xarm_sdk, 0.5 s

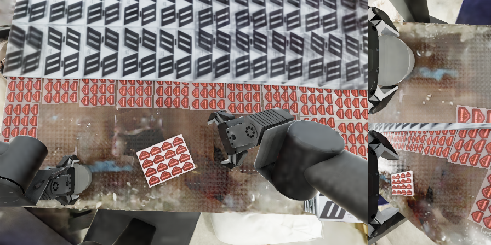R 346 -126 138, -23 27 -93, -76 -65 -1, 106. L 81 240 6, 0 0 -100, 91 42 0, 106. Camera 279 -51 756, 14 4 -99, 37 -93 1
right.set_servo_cartesian([345.8, -126.4, 138.2, -179.7, 20.8, -49.7])
right.set_gripper_position(844)
left.set_servo_cartesian([80.9, 240.1, 5.5, -180.0, -0.1, 114.9])
left.set_gripper_position(843)

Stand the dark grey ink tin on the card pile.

right.set_servo_cartesian([346.0, -126.4, 138.2, -179.6, 20.8, -49.7])
right.set_gripper_position(850)
left.set_servo_cartesian([80.6, 240.1, 4.2, -179.8, -0.5, 114.9])
left.set_gripper_position(517)
